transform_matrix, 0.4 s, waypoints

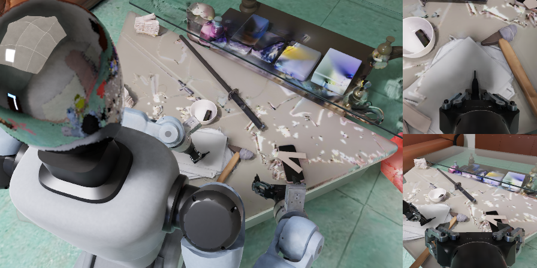R 293 -325 234, 77 22 -59, 26 -96 -2, 103. L 395 -57 25, 29 -23 -93, -62 -78 1, 17. Camera -194 -249 1163, 51 16 -84, 29 -96 0
right matrix: 0.578 0.262 0.773 0.293 0.140 -0.965 0.222 -0.325 0.804 -0.020 -0.595 0.234; gripper: 0.103
left matrix: 0.728 -0.623 0.286 0.395 -0.577 -0.782 -0.234 -0.057 0.370 0.005 -0.929 0.025; gripper: 0.017

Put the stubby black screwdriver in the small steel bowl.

left matrix: 0.727 -0.623 0.289 0.397 -0.577 -0.782 -0.235 -0.057 0.372 0.004 -0.928 0.072; gripper: 0.000
